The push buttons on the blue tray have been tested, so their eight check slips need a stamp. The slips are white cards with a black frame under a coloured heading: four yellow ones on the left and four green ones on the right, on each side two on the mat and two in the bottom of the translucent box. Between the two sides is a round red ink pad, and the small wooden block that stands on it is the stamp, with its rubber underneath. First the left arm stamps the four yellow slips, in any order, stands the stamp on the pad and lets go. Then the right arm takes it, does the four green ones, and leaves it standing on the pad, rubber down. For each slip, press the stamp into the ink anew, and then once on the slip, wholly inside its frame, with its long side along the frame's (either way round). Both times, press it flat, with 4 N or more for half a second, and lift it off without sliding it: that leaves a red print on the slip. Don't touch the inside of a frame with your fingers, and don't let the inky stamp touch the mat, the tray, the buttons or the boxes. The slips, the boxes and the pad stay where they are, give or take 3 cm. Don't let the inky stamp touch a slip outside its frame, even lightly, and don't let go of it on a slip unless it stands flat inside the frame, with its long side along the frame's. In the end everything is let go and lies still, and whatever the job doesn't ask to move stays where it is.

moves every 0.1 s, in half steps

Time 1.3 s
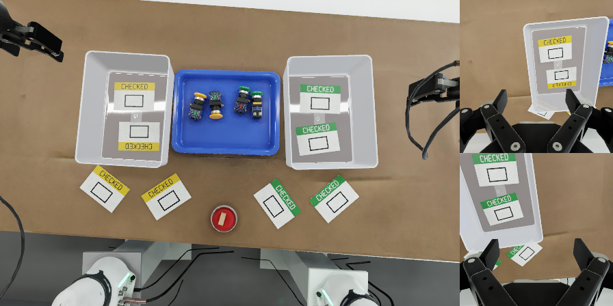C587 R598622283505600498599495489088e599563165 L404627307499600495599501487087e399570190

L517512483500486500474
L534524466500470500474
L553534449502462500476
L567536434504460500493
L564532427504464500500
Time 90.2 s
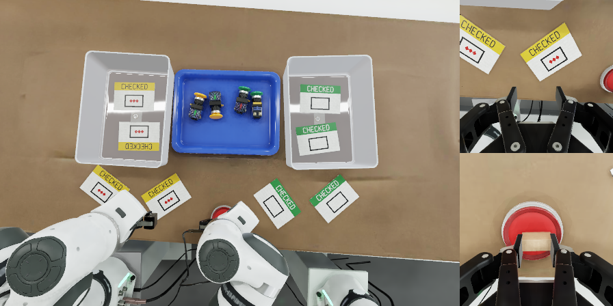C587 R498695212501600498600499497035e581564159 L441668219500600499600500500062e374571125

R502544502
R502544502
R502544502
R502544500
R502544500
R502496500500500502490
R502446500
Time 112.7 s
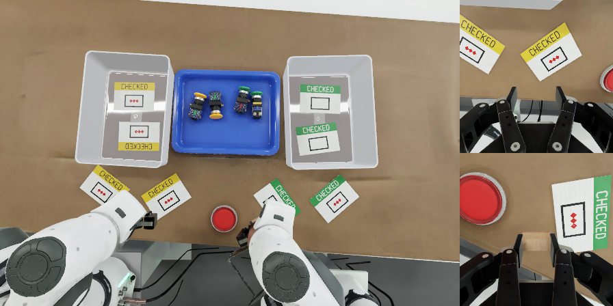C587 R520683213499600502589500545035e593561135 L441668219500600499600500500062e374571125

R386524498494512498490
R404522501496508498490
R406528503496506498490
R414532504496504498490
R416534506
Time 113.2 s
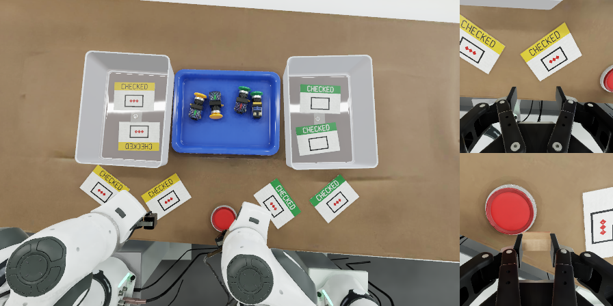C587 R507684211500600501591500542035e588561143 L441668219500600499600500500062e374571125

R420534506
R426534506
R438530507
R450534511
R460536510
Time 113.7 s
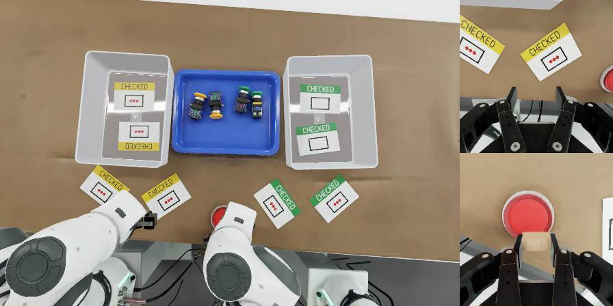C587 R500686211500600500591500542035e585562149 L441668219500600499600500500062e374571125

R467540512
R466540510
R466542510
R468542508
R468538508
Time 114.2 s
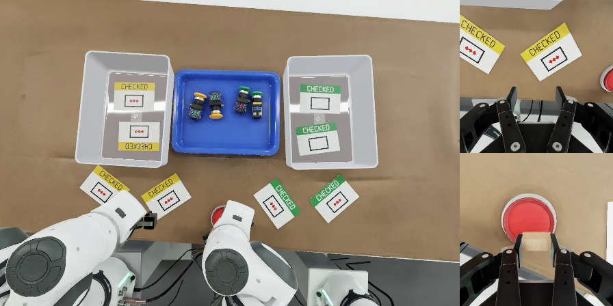C587 R500689211500600500591500542035e584562152 L441668219500600499600500500062e374571125

R470532508
R470528508
R470524508
R470522508
R470522508
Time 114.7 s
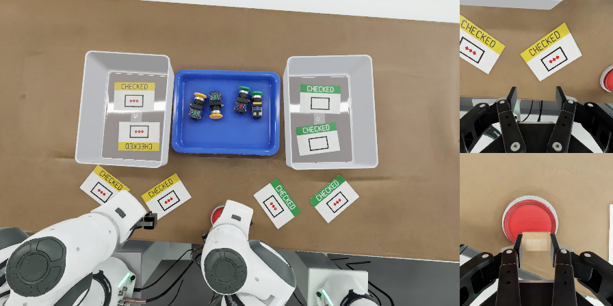C587 R499690211500600501591500542035e583563154 L441668219500600499600500500062e374571125

R474524505
R484524503
R492520502
R498514502
R502506500
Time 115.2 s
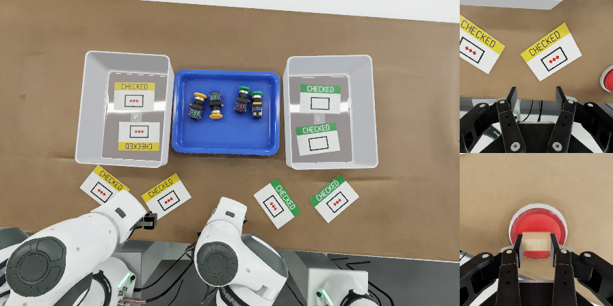C587 R496693212500600499591500541035e581564158 L441668219500600499600500500062e374571125

R504498498
R504494496
R504492498
R506492498
R506492500
R506492500
R506492500
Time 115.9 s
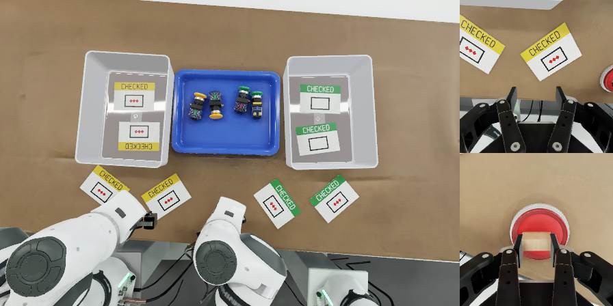C587 R495693212500600499591501541035e581564159 L441668219500600499600500500062e374571125

R506494500
R508494500
R508498498
R508500498
R508504496
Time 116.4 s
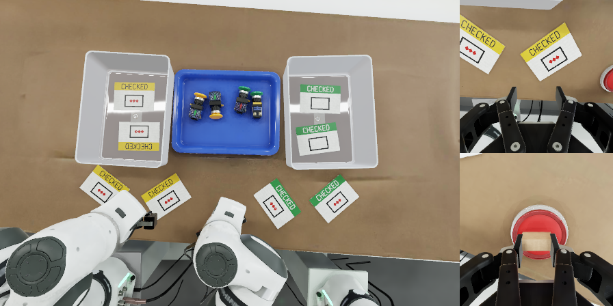C587 R495692212499600500591501541035e581564158 L441668219500600499600500500062e374571125

R508504496
R508510496
R504514498
R502518500
R498522502
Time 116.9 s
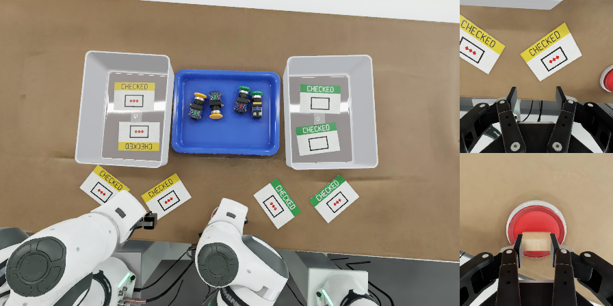C587 R497694211501600500591500541035e581564158 L441668219500600499600500500062e374571125

R496526504500500500490
R492532504
R492538502498500500490
R492546500
R494546498
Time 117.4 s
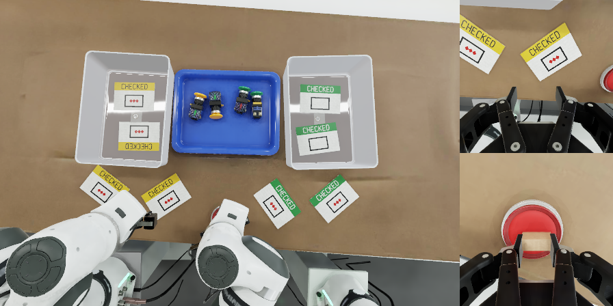C587 R498695211502600501591498541035e581564158 L441668219500600499600500500062e374571125

R496546496
R496546496494500500490
R496546496494500500490
R496544496494498500490
R496544496494498500490
R496544496494498500490
R496544496494498500490
R496496496494498502490
R496446496496498504490
R517416515496502504490
R538390534496504504490
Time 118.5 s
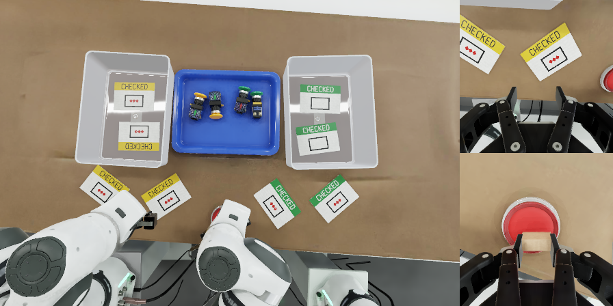C587 R499692211502600501592498540035e582563156 L441668219500600499600500500062e374571125

R555394551498504504490
R561410557498504504490
R559432555496504504490
R557450551494504504490
R555460551492504506490
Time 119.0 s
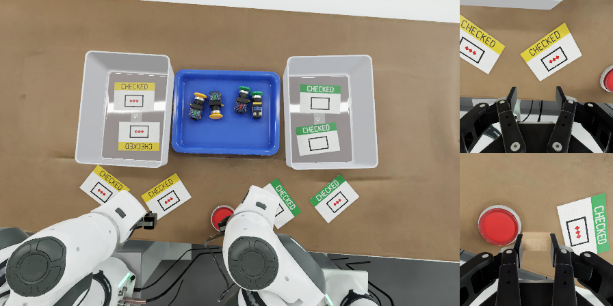C587 R512674223503600503594497534035e590561144 L441668219500600499600500500062e374571125

R555462553492504506490
R557462555492502506490
R557462555494502506490
R555460555494502506490
R555464557494502506490
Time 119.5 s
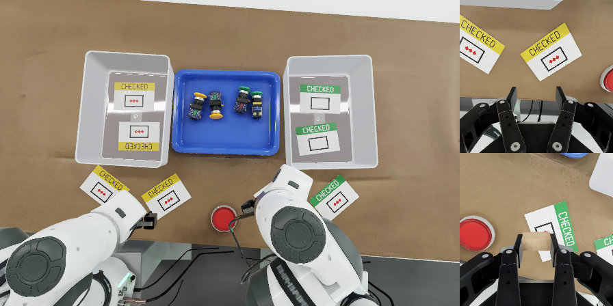C587 R526669233502600502595497530035e592561141 L441668219500600499600500500062e374571125

R555466559494502506490
R555468561494502504490
R557474563494502504490
R560476567494502504490
R562480569494502504490
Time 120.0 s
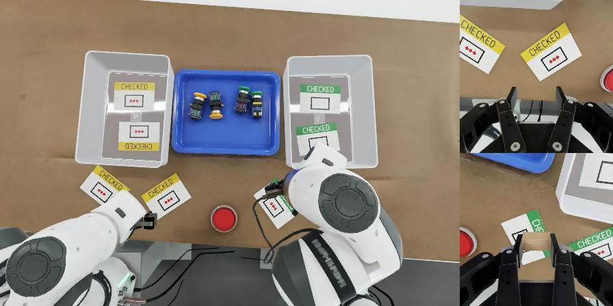C587 R539663243501600502597498525035e594561142 L441668219500600499600500500062e374571125

R564488571496502502490
R566494575496502502490
R564502577
R566514579494500500490
R564524583494500500490
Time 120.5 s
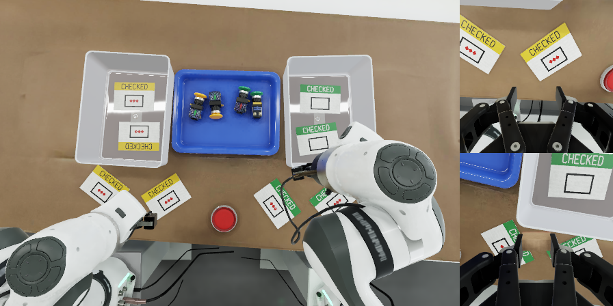C587 R553661253500600502598500520035e595561144 L441668219500600499600500500062e374571125

R565534587494500500490
R561548587494500500490
R557562587496500500490
R552570585496500500490
R544584578498500500490
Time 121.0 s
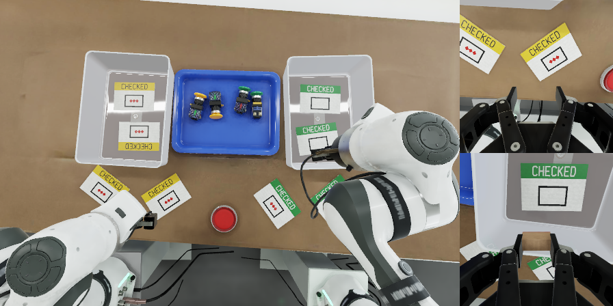C587 R565668263500600501599500515035e595561153 L441668219500600499600500500062e374571125

R538594572498500500490
R531600564498500500490
R523600553
R514592543
R510582536
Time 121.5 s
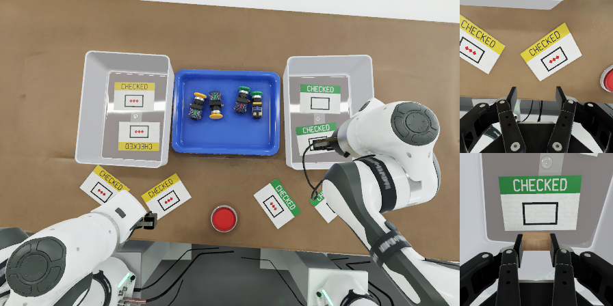C587 R570682269500600500599500513035e595563164 L441668219500600499600500500062e374571125

R508570530
R507562526
R507548524
R507544522
R507542520
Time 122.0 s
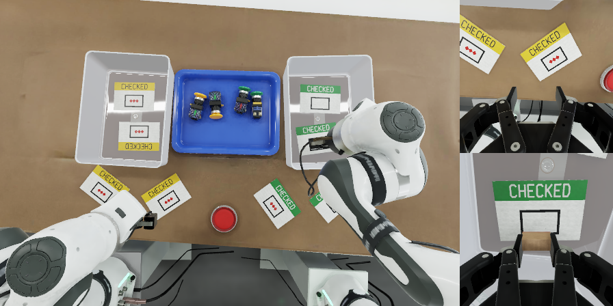C587 R570688270500600500599500513035e594565168 L441668219500600499600500500062e374571125

R507544518
R507546518
R507548518
R507546518
R507540518
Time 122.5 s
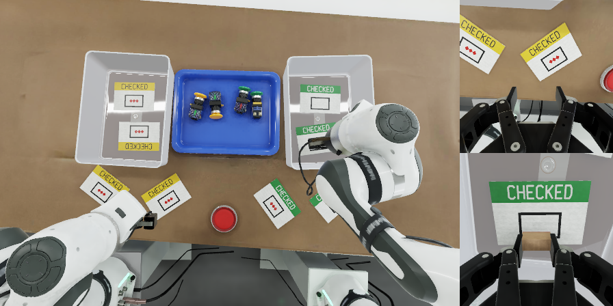C587 R570691270500600500599500513035e594565170 L441668219500600499600500500062e374571125

R507534518
R507530518
R507526518
R505524516
R501518512
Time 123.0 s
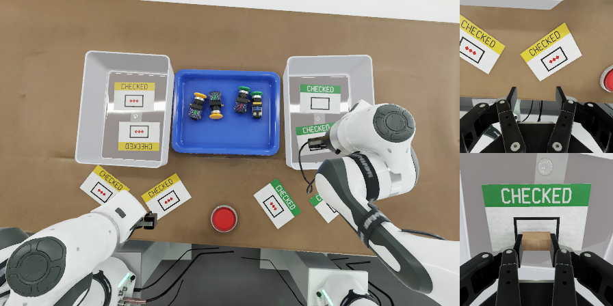C587 R571694271500600500599500513035e594566172 L441668219500600499600500500062e374571125

R499508510
R497498510
R496492508
R496492504
R498496498
